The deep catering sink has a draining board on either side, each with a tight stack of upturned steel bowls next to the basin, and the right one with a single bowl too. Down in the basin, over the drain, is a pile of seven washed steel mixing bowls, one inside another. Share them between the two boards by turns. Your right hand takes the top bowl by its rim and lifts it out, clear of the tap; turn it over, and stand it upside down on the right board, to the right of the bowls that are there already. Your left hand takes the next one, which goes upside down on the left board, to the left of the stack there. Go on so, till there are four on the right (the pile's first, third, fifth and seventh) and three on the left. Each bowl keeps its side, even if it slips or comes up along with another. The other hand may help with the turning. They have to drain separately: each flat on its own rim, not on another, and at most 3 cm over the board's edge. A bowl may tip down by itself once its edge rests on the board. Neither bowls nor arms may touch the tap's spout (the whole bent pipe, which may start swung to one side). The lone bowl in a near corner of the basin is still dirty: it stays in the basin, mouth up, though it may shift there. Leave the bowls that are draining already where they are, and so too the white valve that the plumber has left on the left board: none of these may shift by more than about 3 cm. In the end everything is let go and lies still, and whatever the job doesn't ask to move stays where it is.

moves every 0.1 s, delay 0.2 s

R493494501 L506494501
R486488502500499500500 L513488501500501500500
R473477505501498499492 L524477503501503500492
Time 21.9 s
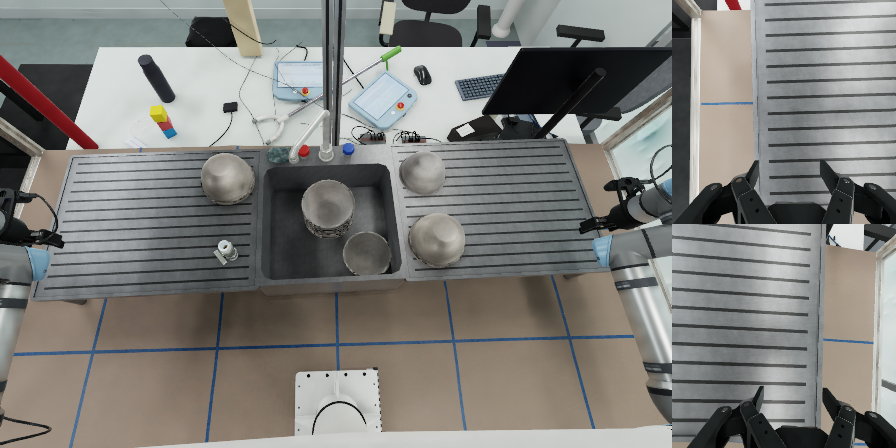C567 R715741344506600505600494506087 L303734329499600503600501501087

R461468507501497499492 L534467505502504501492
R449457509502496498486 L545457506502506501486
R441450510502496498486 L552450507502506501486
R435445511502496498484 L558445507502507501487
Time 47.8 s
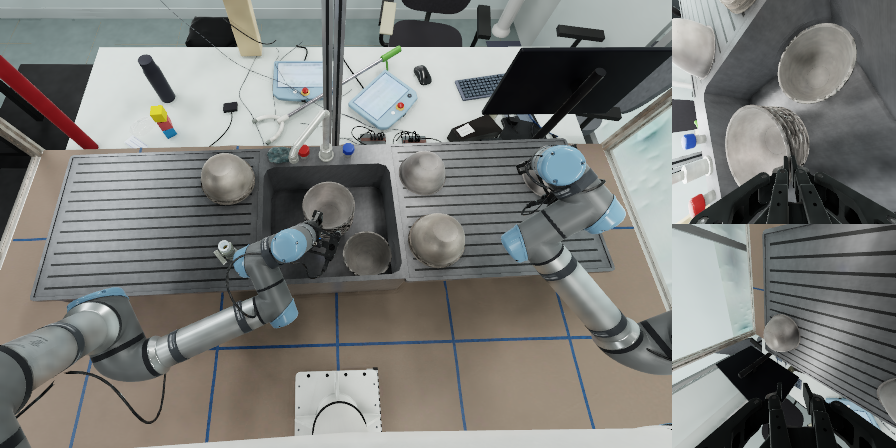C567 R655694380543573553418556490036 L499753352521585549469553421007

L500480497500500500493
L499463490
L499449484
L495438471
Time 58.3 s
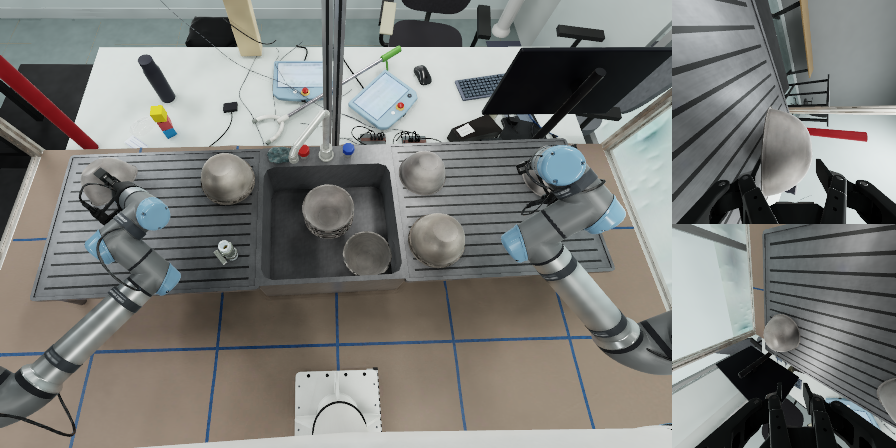C567 R655694380543573553418556490036 L340726378428544553465410527078

L516496489491500487500
L517488488494499489500
L517481488497499490500
L521471485500497489491
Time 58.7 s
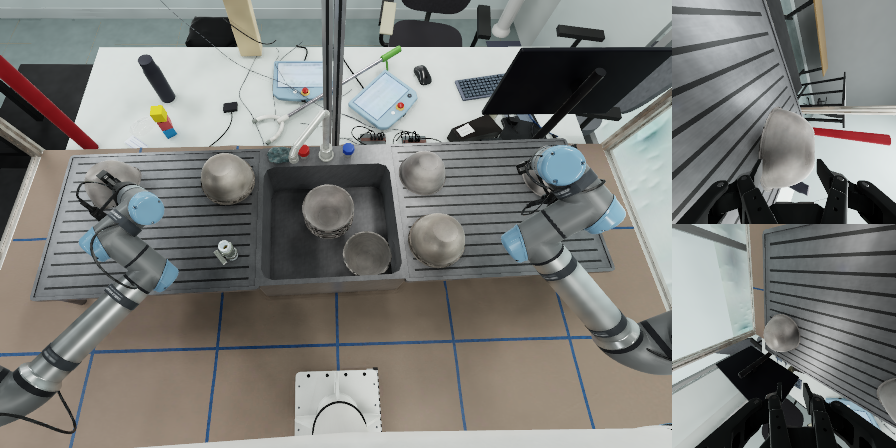C567 R655694380543573553418556490036 L344728375434557548454418535079

L525464483502496488491
L534453480504495485481
L542445479505493483481
L549440478506493481480
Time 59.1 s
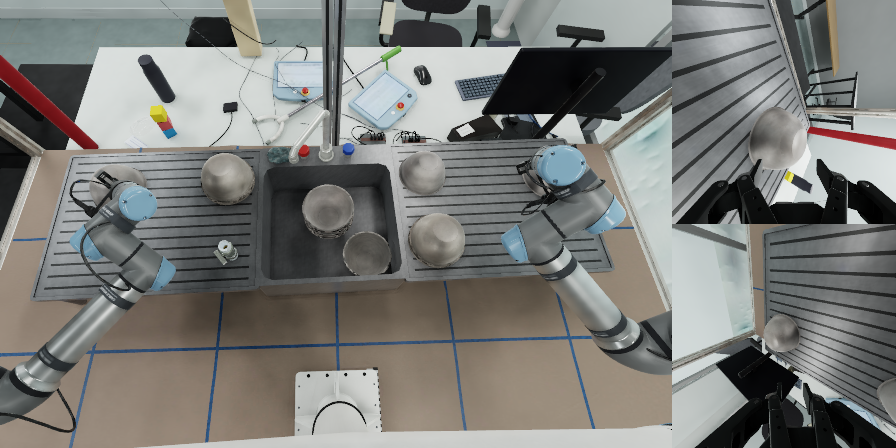C567 R655694380543573553418556490036 L348724372438563546448422535079

L554437478506492480481
L557437480506492479480
L558438482506492479481
L554444486505493481484
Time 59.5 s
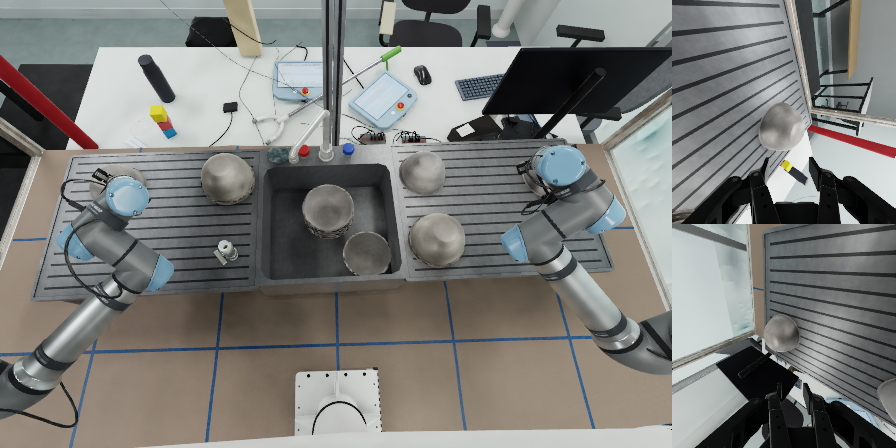C567 R655694380543573553418556490036 L358712367445570546435429529060

L550451490505494483485
L536464493504495488494
L524476496503497492495
L513486498502498496500
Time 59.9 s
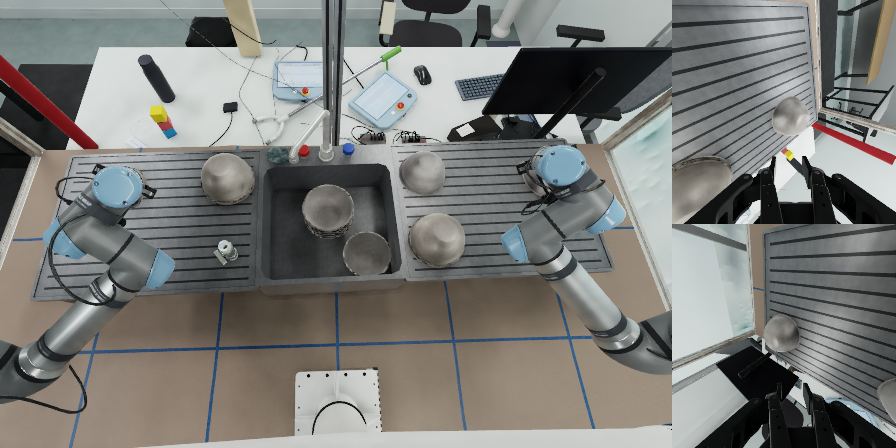C567 R655694380543573553418556490036 L373697363455576546422441521038

L506492499
L503495500
L502496500
L501497500
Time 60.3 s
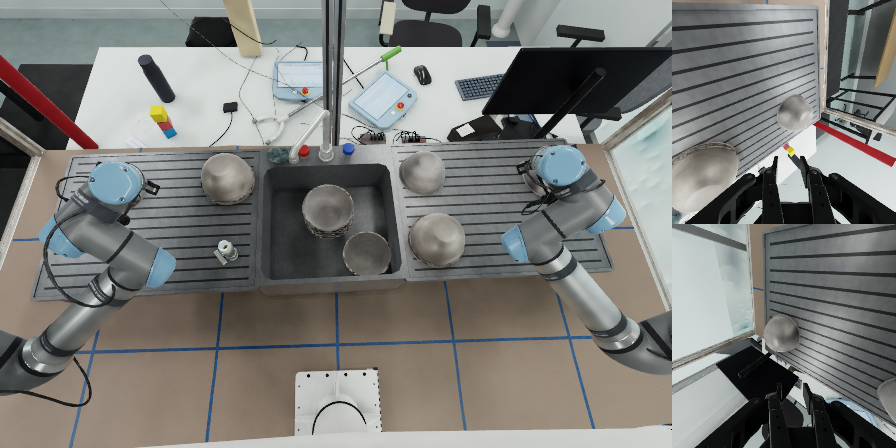C567 R655694380543573553418556490036 L377693362457578546419445518035

L500498500
hold
hold
hold
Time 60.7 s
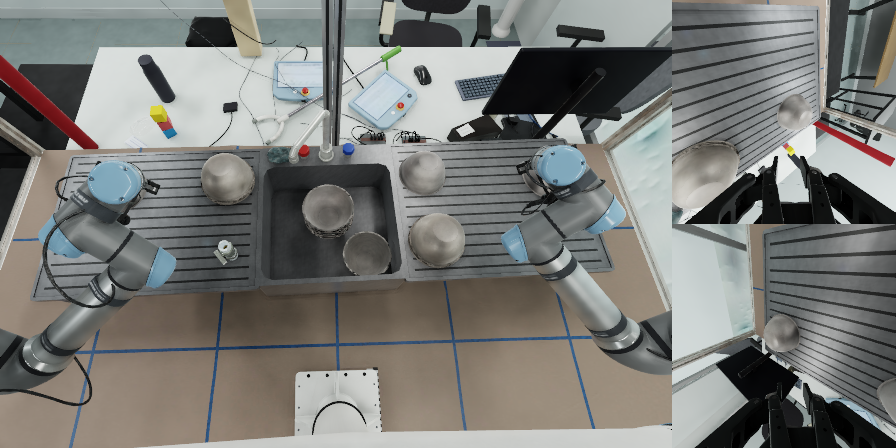C567 R655694380543573553418556490036 L377692362458578547418445517035

hold
R499501501
R494503502501501502500
R487506504503502504500
R477511506504503507500
R466516508506505510500
R456520510507506512500
R446525511508508515500
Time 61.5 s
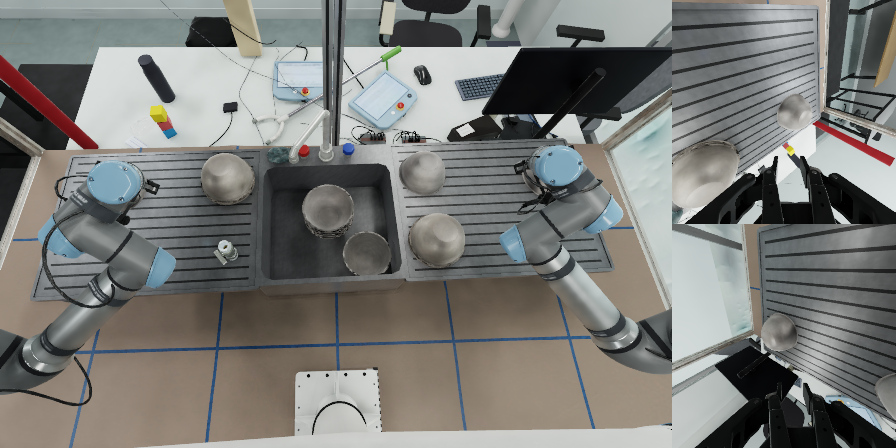C567 R653695381542573553416554492036 L377692362458577547418445518035

R437529512509509518500
R428533511509511520500
R420536509510512523500
R412539507509513525500
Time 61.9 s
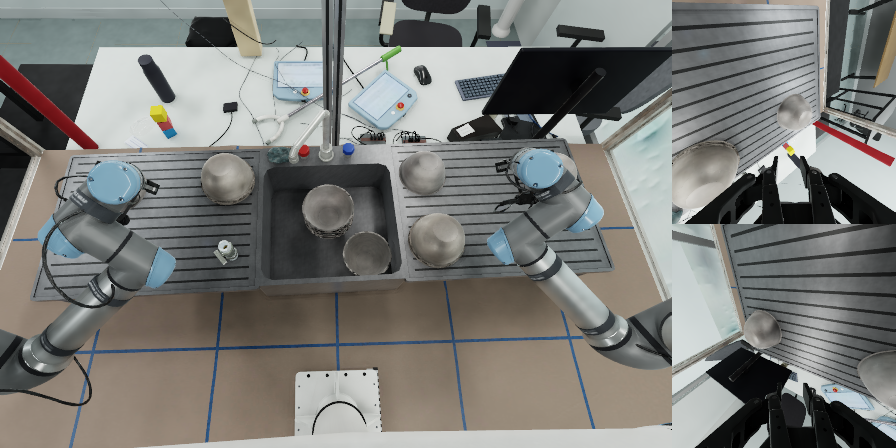C567 R643700383538574555411546499036 L377692362458577547418445518035

R405542504509515527500
R400544500508516529500
R395546495507517531500
R391547490506518532500
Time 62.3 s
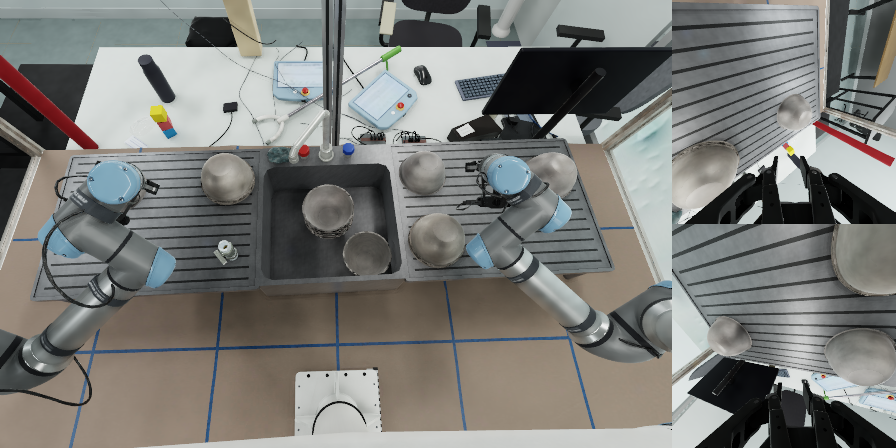C567 R624708385529576558404527512036 L377692362458577547419445517035

R388547485504518533500
R386547480503519534500
R386546475501520535500
R386545470499520535500
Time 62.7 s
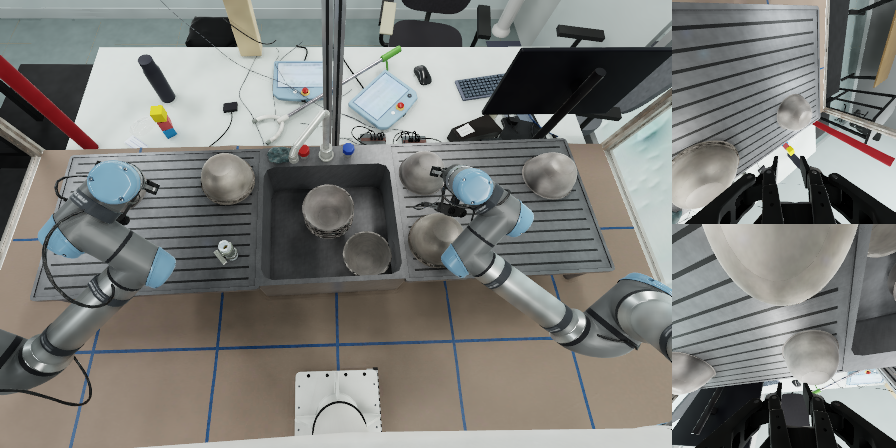C567 R596721383515579559404497528036 L377692362458577547419445517035

R388544465498520534500
R390542461496520533500
R394539458494520532500
R399536456493520530500
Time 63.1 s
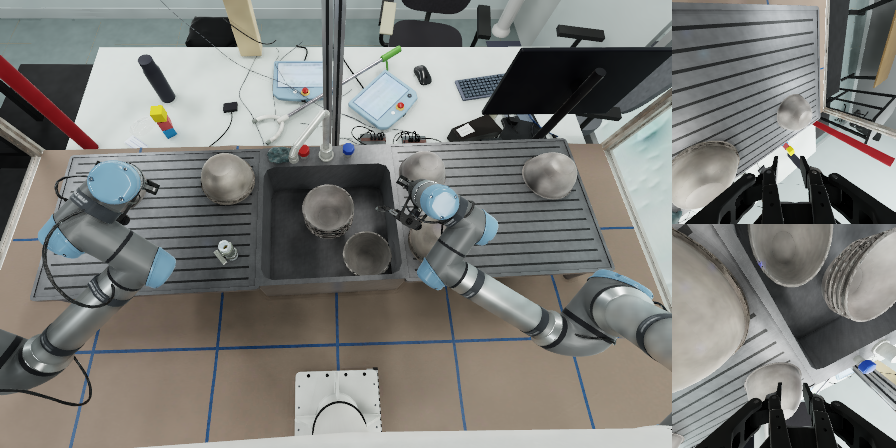C567 R569731376501582557415471544036 L377692362458577547419445517035

R405533455492519529500
R412530455492518527500
R420527456492516524500
R429523458492515522500
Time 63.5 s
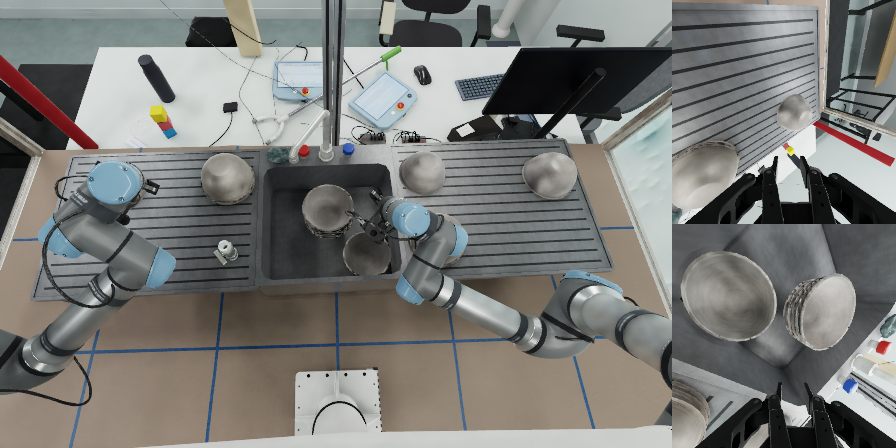C567 R544740366489584553433454559036 L377692362458577547419445517035

R438519462492513519500
R448516467493511516500
R458512473494509512500
R470509480495506509500
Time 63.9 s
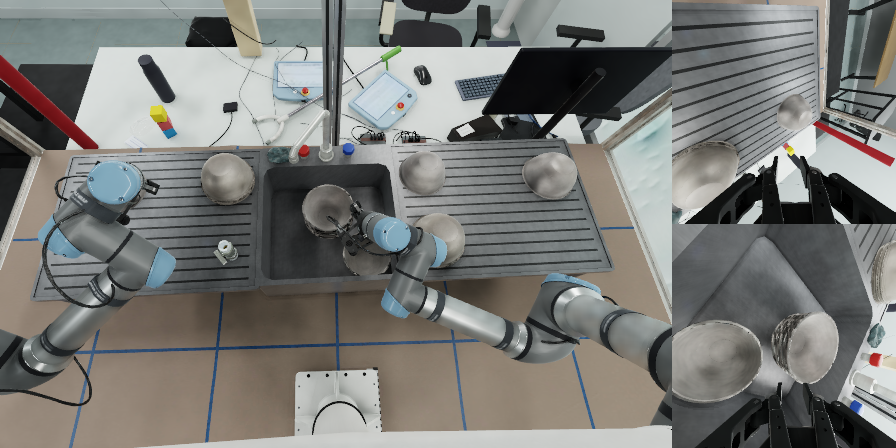C567 R527746356480585550451448570036 L377692362458577547419445517035

R480506486497504505500
R488503492498502503500
R493502495
R496501497
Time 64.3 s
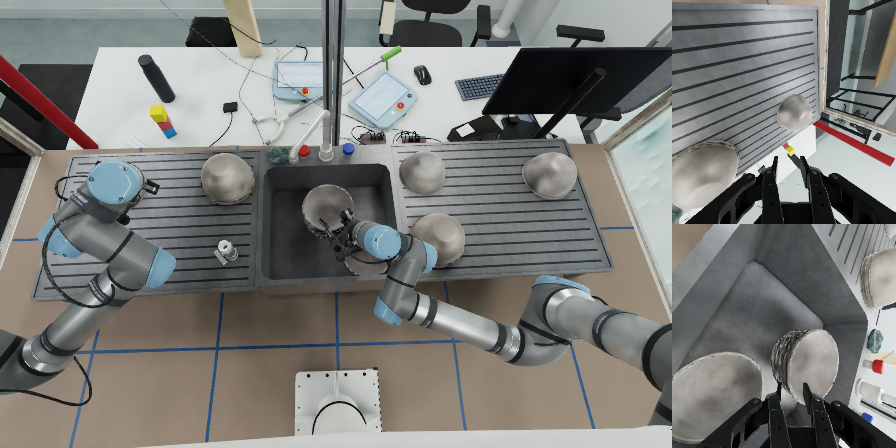C567 R519748351476585547460447575036 L377692362458577547418445517035

R497501498
R498501498
R498501498
hold
hold
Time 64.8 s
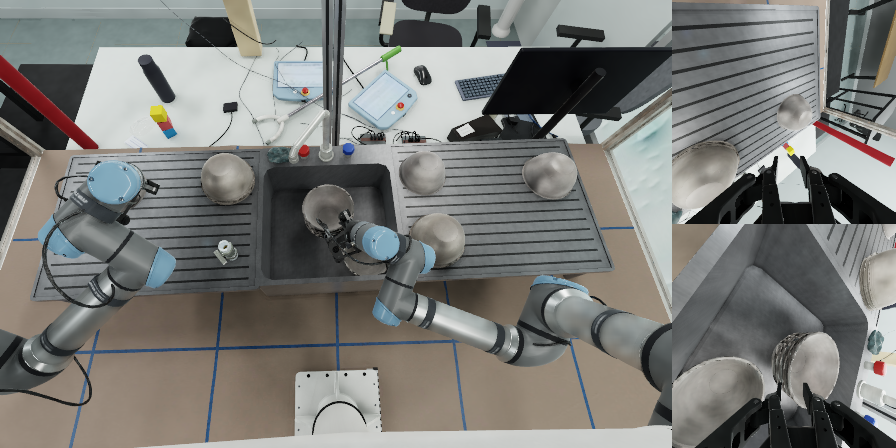C567 R518748350476585547461447575036 L377692362458577547418445517035

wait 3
R499504503
R497509505
R496513507
R495516508
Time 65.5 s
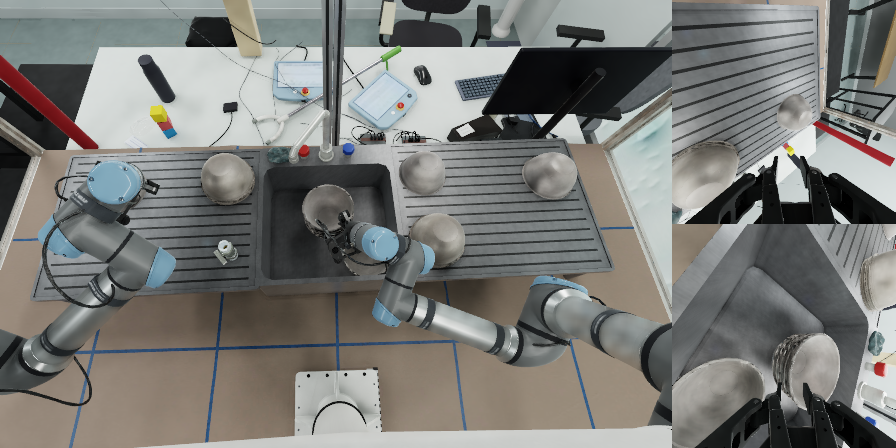C567 R518749349476585547461447575036 L377692362458577547418445517035

R494517508
R493518509501500499500
R494516508
R495514507
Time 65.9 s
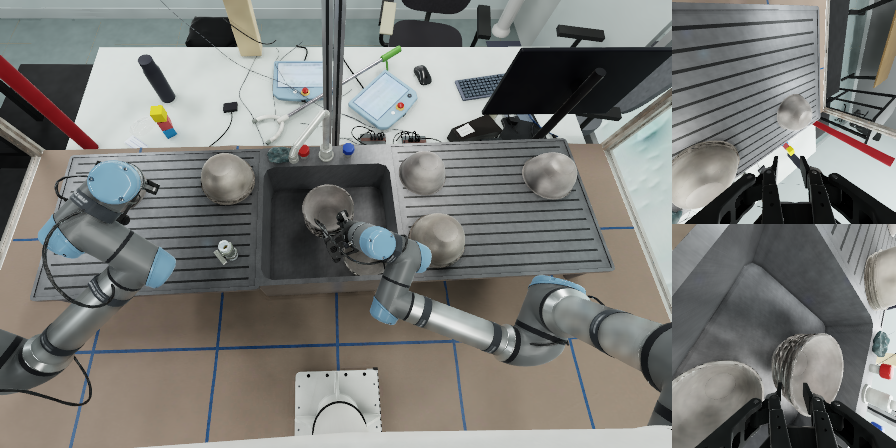C567 R517752351476585547460447575036 L377692362458577547418445517035

R497510506500500500464
R498507504500500500464
R499505503500500500464
R499503502
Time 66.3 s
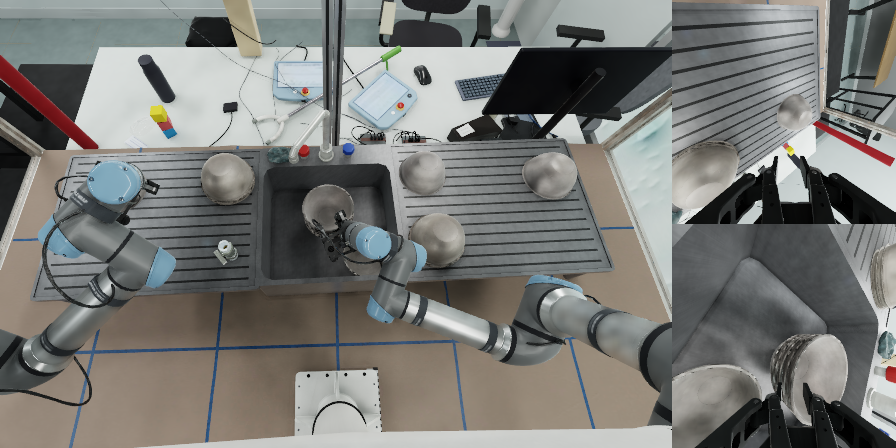C567 R515756353476585547460447575036 L377692362458577547418445517035

R500501502500500500476
R500499501500500500492
R500489499500500500492
R500479497500500500492
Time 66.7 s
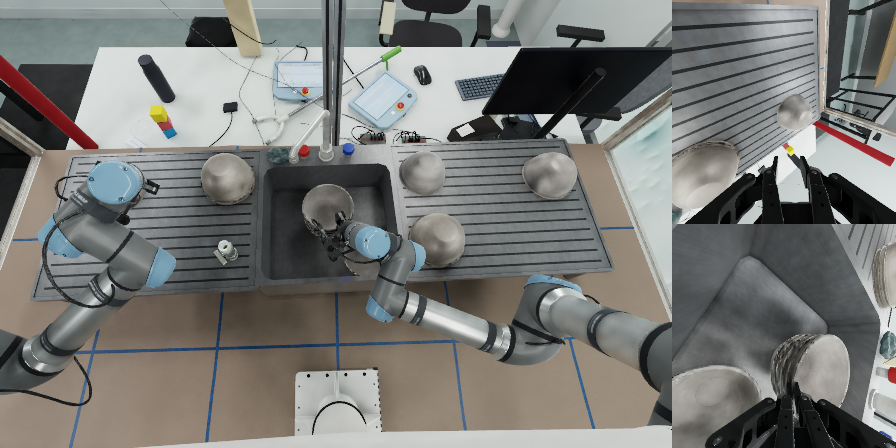C567 R515757353476585547460447575008 L377692362458577547418445517035

R502463490
R503448484
R507437473
R512430463
R521429456
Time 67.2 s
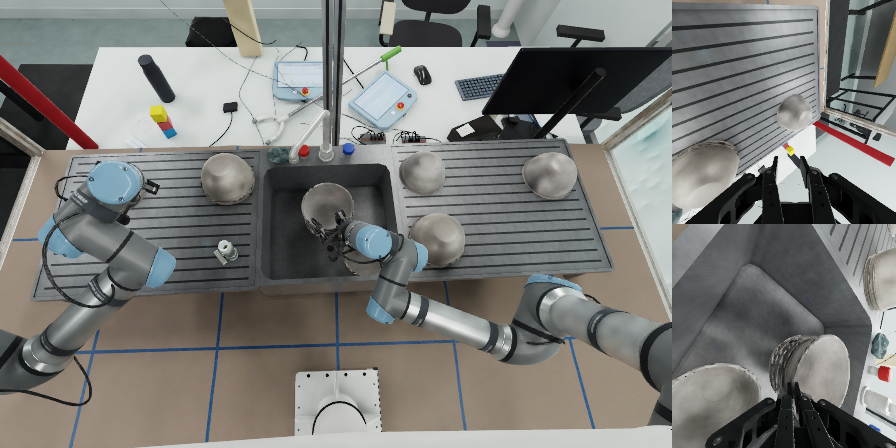C567 R515750351476585547460447575008 L377692362458577547418445517035

R530430451
R526447461
R533449461
R539450461501500499492
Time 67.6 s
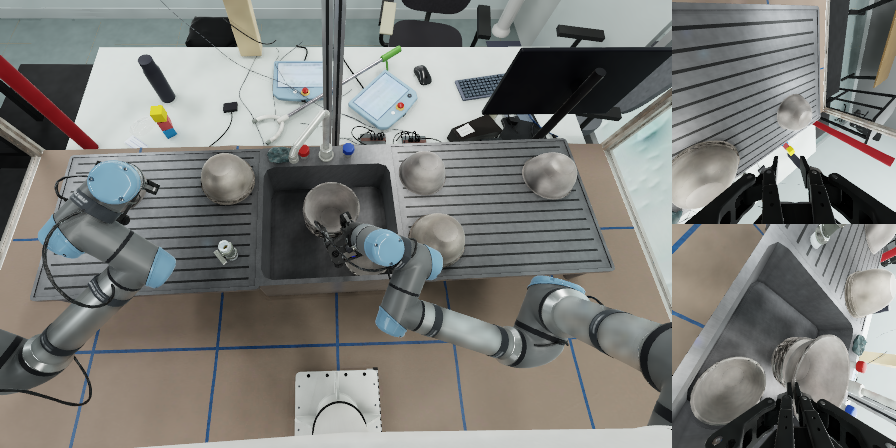C567 R519733341476585547460447575007 L377692362458577547418445517035

R547446461503499498492
R554441461505499496492
R558436469507498495492
R546450479506499496492
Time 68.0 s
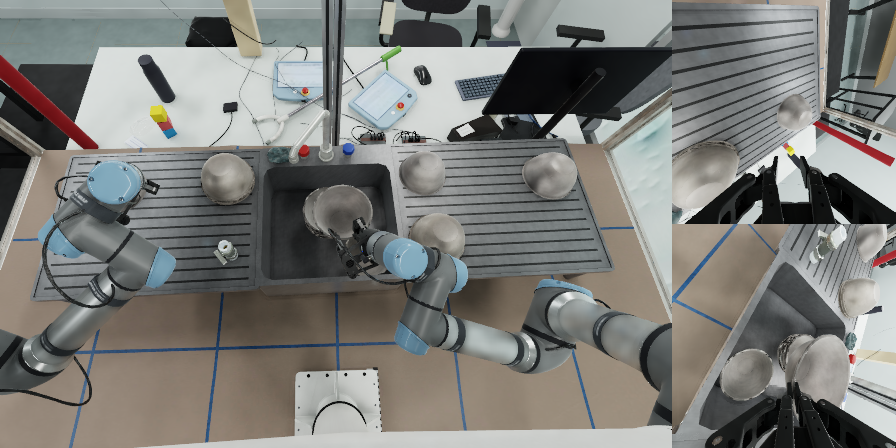C567 R527720332476585548460447575007 L377692362458577547418445517035

R547447485507498495492
R548443494507499495492
R552435500508498494492
R555429507509498494492
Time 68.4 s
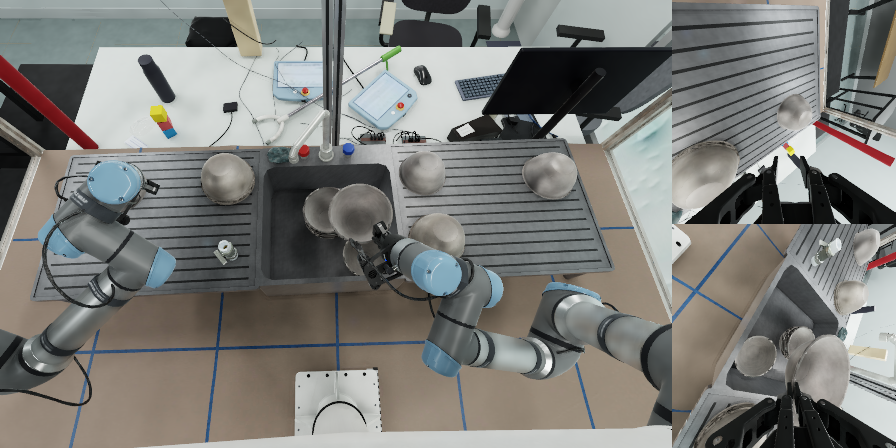C567 R538709326478583551457445572007 L377692362458577547418445517035

R543443507507499495493
R543441510507499495493
R543440516507499495493
R547434521508498495493
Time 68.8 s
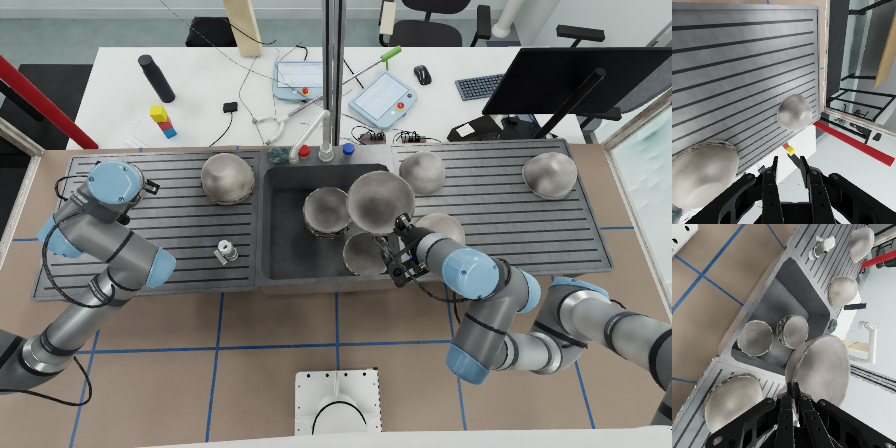C567 R551692327481580557453442567007 L377692362458577547418445517035

R549430529509498494492
R538445523507498496493
R539445527507498495492
R538445531507499495493
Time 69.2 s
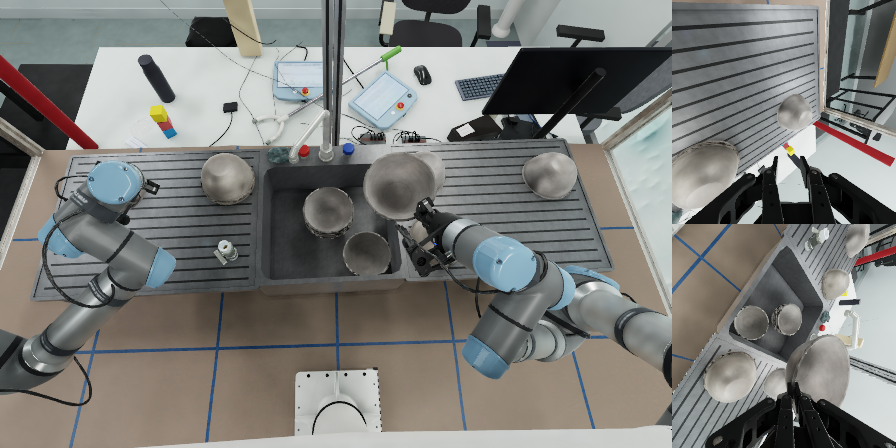C567 R561677332484577561450440562007 L377692362458577547418445517035

R540442538508499495493
R537446539507499495492
R534451539507499495493
R524464528505499497493
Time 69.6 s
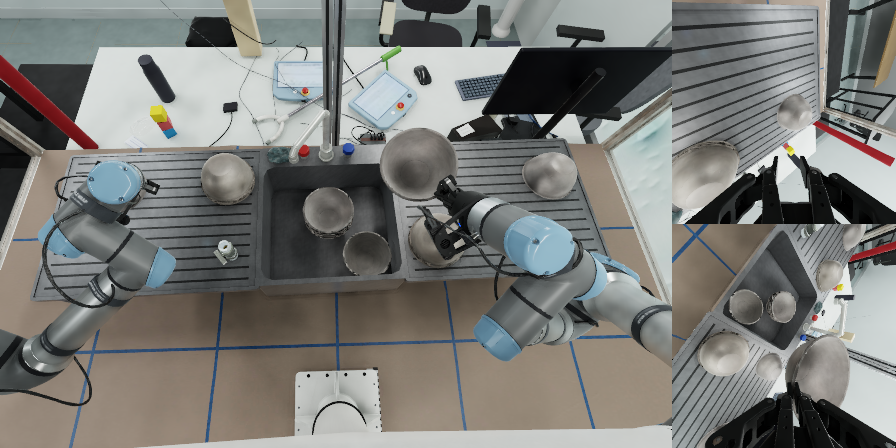C567 R570664339486574566447438558007 L377692362458577547418445517035

R516476519504499498493
R510486511
R505493505
R503496503
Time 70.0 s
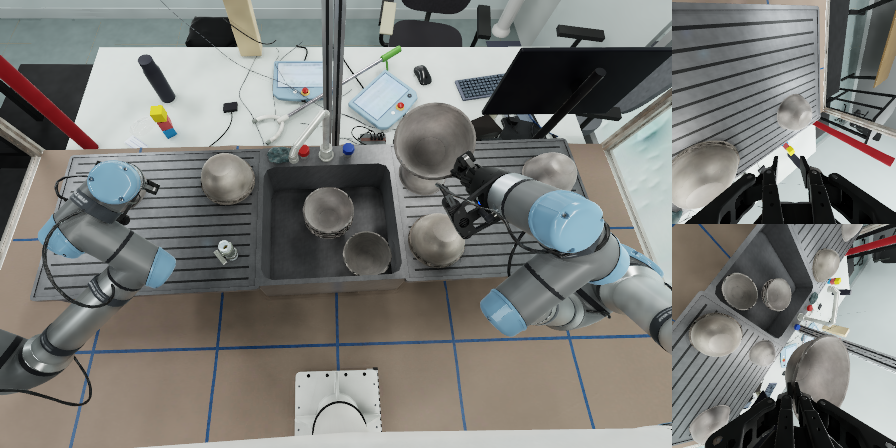C567 R576655347488571569444437555007 L377692362458577547418445517035

R502498501
R502499501
hold
hold
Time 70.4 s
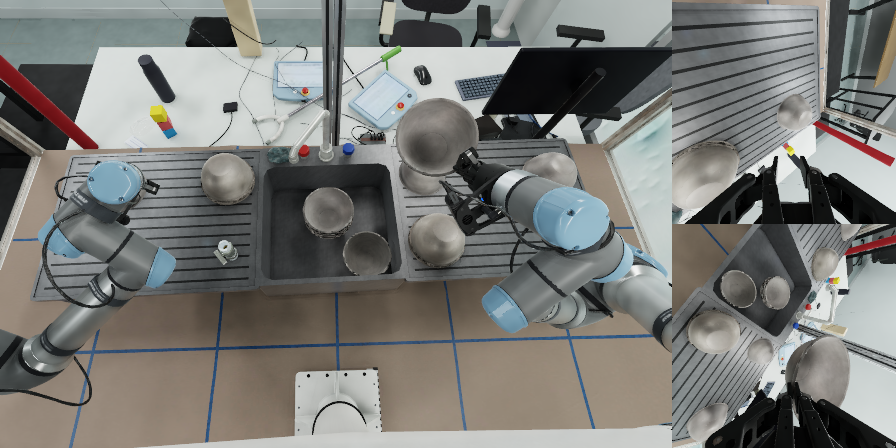C567 R577654348487571570444437554007 L377692362458577547418445517035

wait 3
R500501501
R501502504500499497493
R503504509502497494493
R506507516503496490493
R509510523505494486493
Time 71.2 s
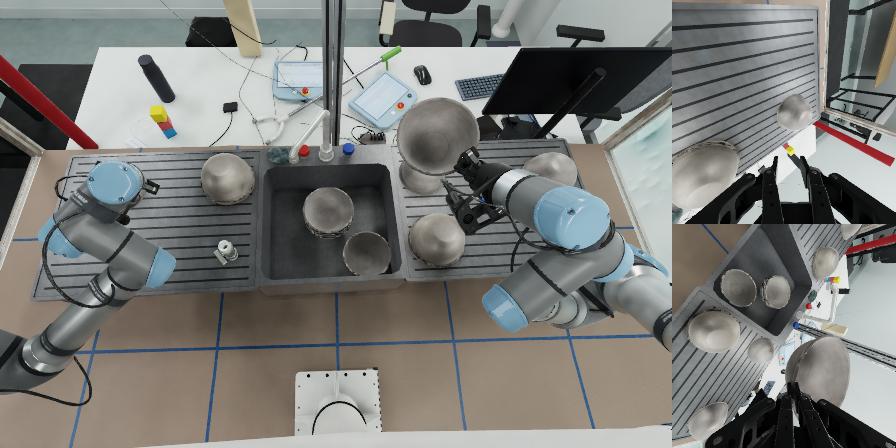C567 R578654348488571570444437554007 L377692362458577547418445517035

R512514530506492482493
R516517536507490478493
R520520542508488474493
R523523546509487471493
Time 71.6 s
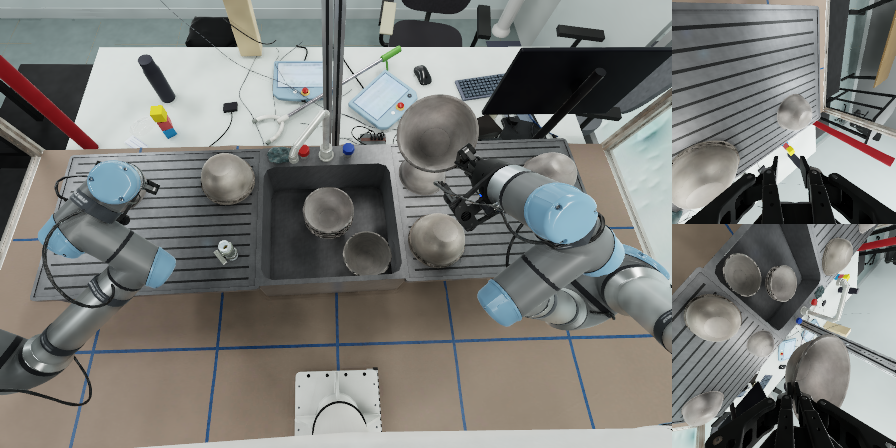C567 R580656353492569572435442549007 L377692362458577547418445517035

R527526549509486467493
R531529552509486464493
R535532553508485460493
R538535553507485457493
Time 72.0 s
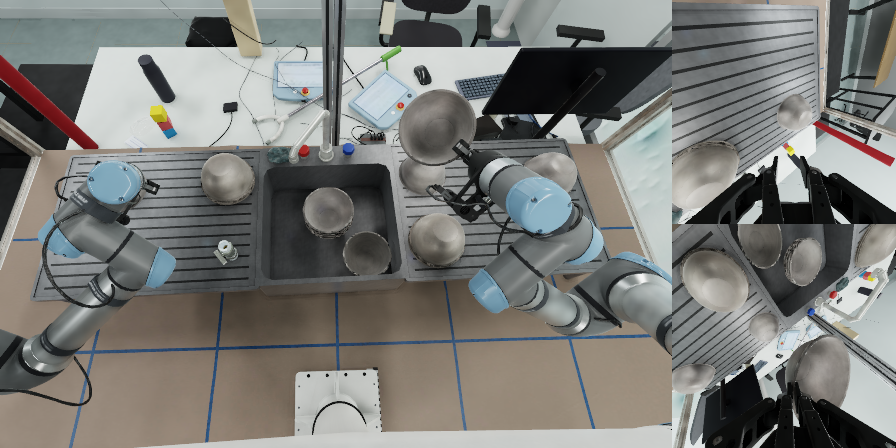C567 R585661364500564577418456537007 L377692362458577547418445517035

R542537553507485454493
R546539551506485452493
R549541548505486450493
R552542545503486449493
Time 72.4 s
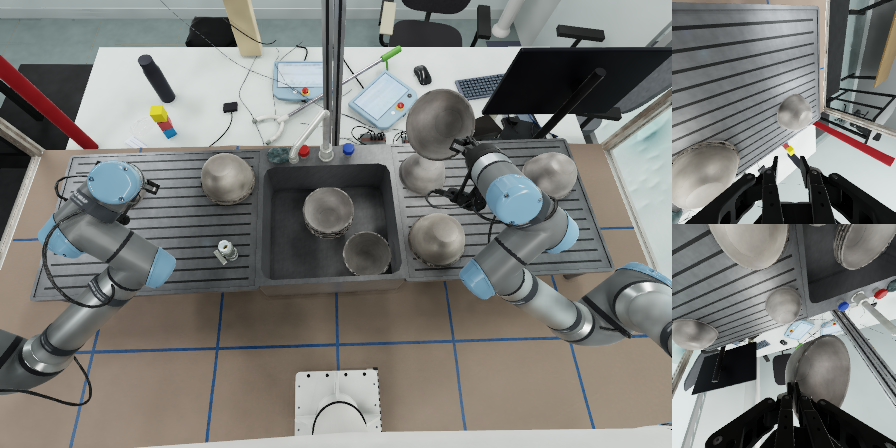C567 R594669378511556582404485524007 L377692362458577547418445517035

R555543541502487448493
R557543537500488447493
R558542532499490447493
R559542527498491447493
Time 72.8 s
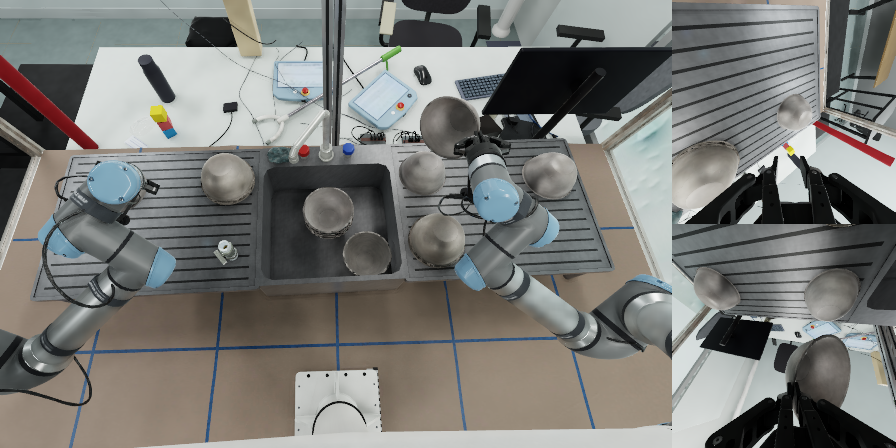C567 R606679389523546586404526512007 L377692362458577547418445517035

R560540522497492448493
R559539517497494449493
R559537512496495451493
R557534508495496453493
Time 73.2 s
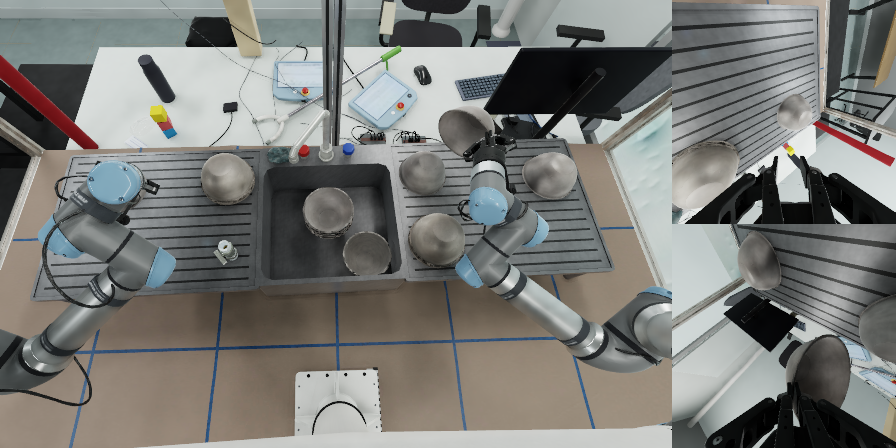C567 R620689397534533588424564505007 L377692362458577547418445517035

R555531504495497456493
R551528501495498459493
R548526498495499462493
R543523496495500466493
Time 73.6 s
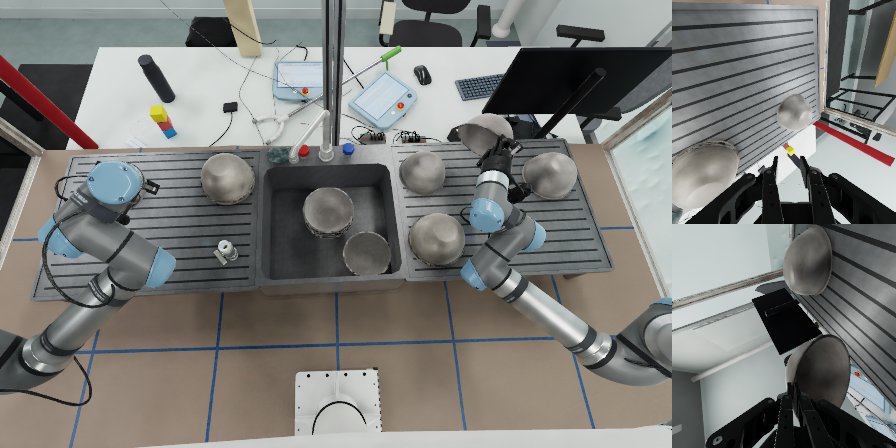C567 R634697399541521589455589500007 L377692362458577547418445517035

R538519495496501471493
R531516495496501475493
R525512496497501481493
R517509497498501486493
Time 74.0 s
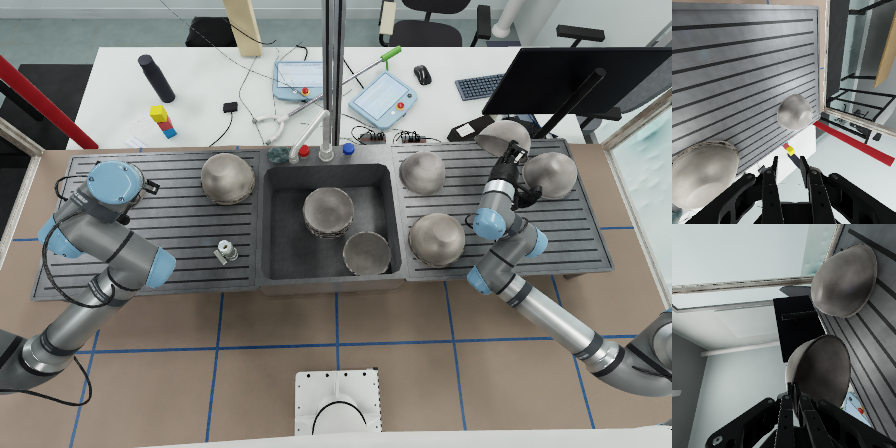C567 R644702399545512588480598497007 L377692362458577547418445517035

R511506498498500491493
R505503499499500495493
R502502499
hold
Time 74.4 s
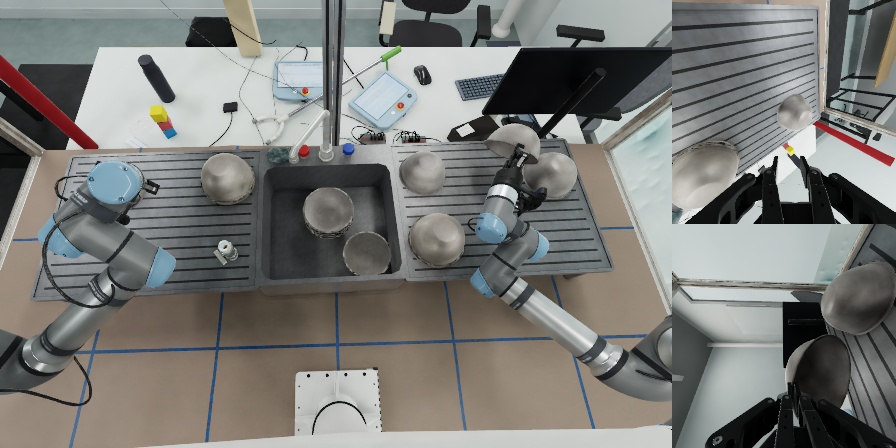C567 R650705398547507588495600495007 L377692362458577547418445517035

hold
hold
hold
hold
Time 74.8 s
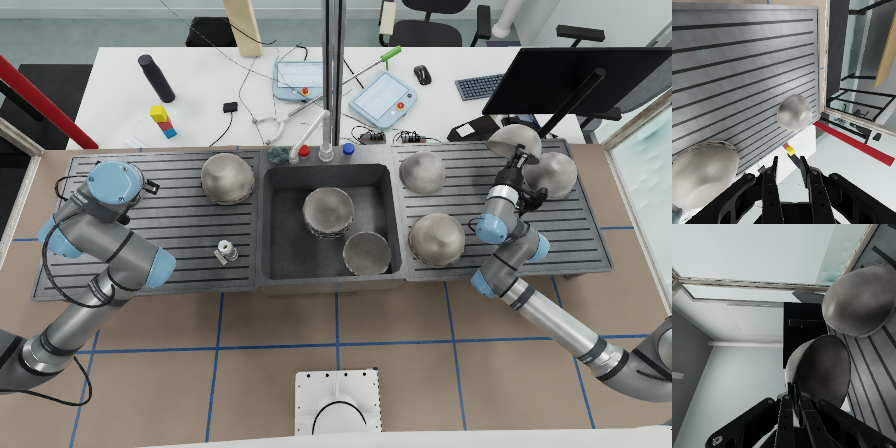C567 R651705398547506588497600495007 L377692362458577547418445517035

hold
R499504499
R499509498
R498514497
R498517496
R498518496
R498519496
R497518494499500501493
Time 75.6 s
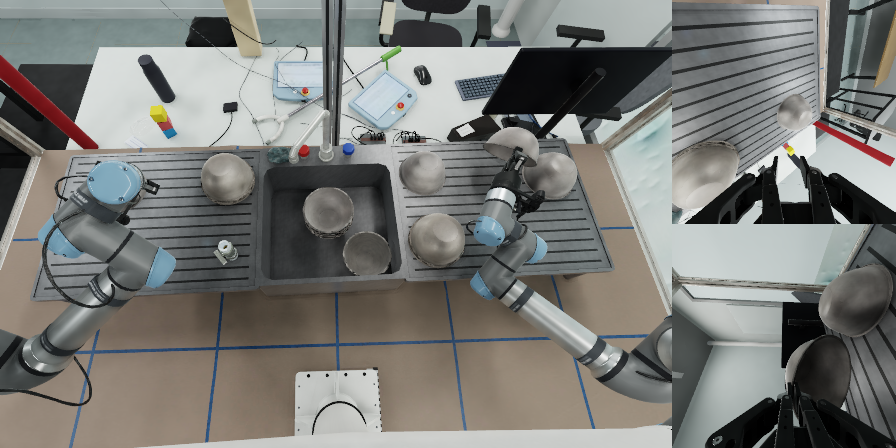C567 R650708397547506588497600495007 L377692362458577547418445517035

R496516493
R494514490
R493513488498500501493
R492511486
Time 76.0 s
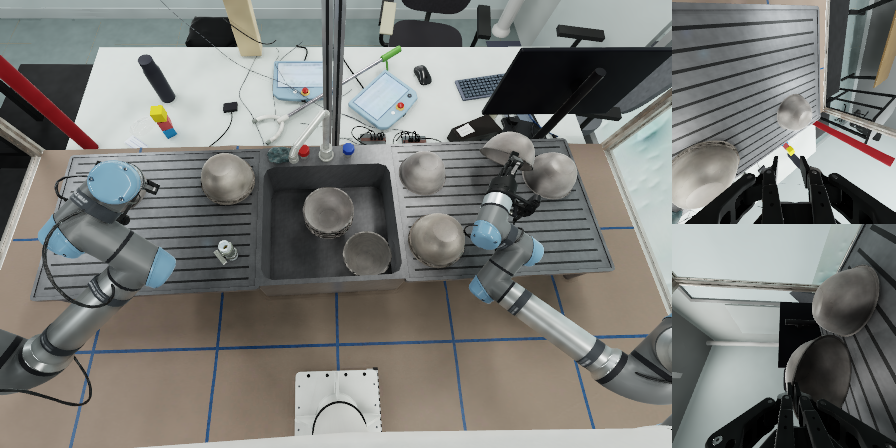C567 R649713396547507588497600494007 L377692362458577547418445517035

R491512485
R493510487495500502492
R494509489492500504492
R495507491488500506514
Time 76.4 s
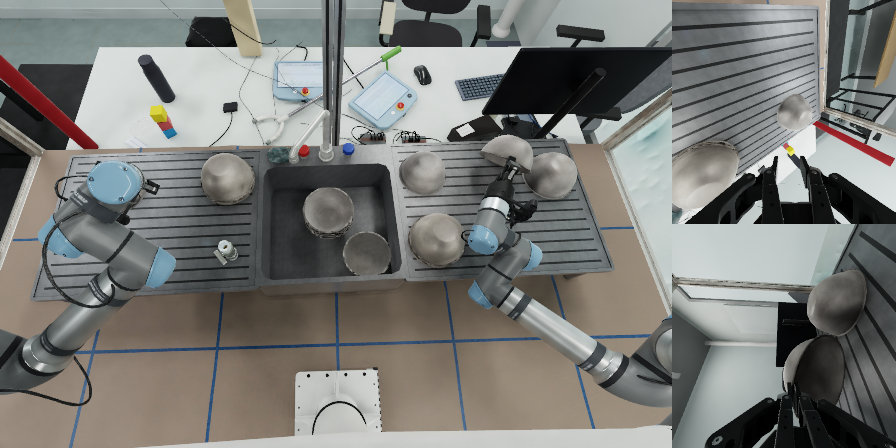C567 R648715393547508588496600493008 L377692362458577547418445517035

R496507492486500507509
R497507493484500509525
R498507493483500509525
R497508492485500509538
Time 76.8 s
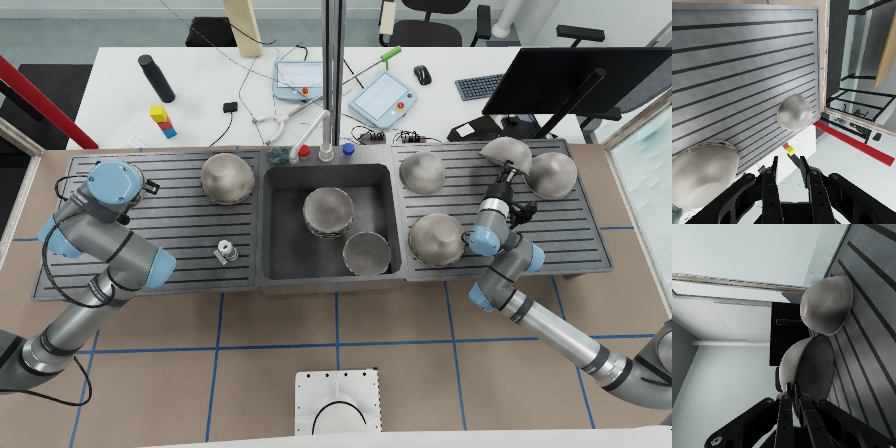C567 R646716391547515587493599487009 L377692362458577547418445517035

R496510491487500508532
R496513490489500507539
R496515490491500505533
R496517490490500506534
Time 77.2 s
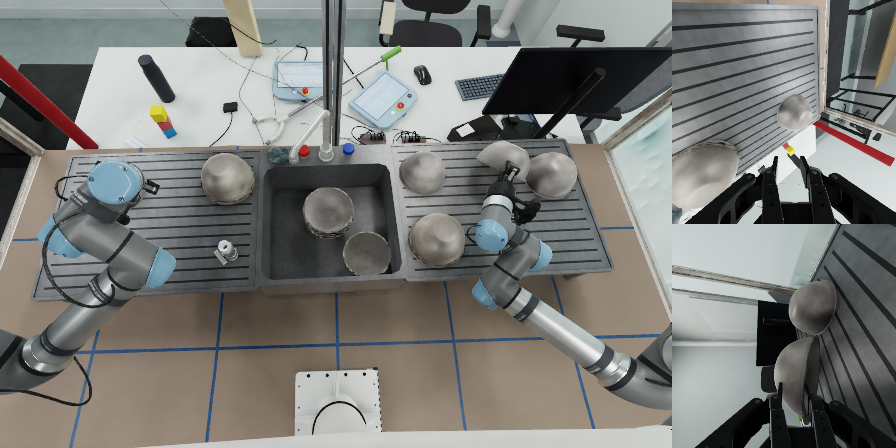C567 R645719389545531584486595472039 L377692362458577547418445517035

R495518490489501506527
R495518490488501507519
R495518490487501507513
R493514488487500508508
